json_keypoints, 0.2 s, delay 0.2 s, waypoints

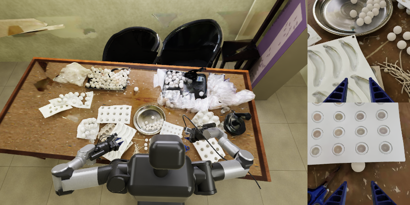R 334 -221 62, 19 57 -80, 95 -31 0, 35. L 276 298 135, 54 -58 -61, -73 -68 0, 31. Camera -90 9 1426, 48 3 -88, 1 -100 -2
{"right": {"points": [310.8, -289.0, 158.1, 307.2, -211.8, 62.2, 359.9, -229.3, 62.2]}, "left": {"points": [211.4, 367.8, 208.0, 257.6, 281.0, 134.7, 294.7, 315.3, 134.9]}}

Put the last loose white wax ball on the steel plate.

{"right": {"points": [313.9, -275.4, 137.1, 312.9, -199.0, 41.3, 360.4, -214.9, 41.2]}, "left": {"points": [210.5, 368.0, 207.3, 256.8, 281.3, 134.1, 293.7, 315.5, 134.3]}}
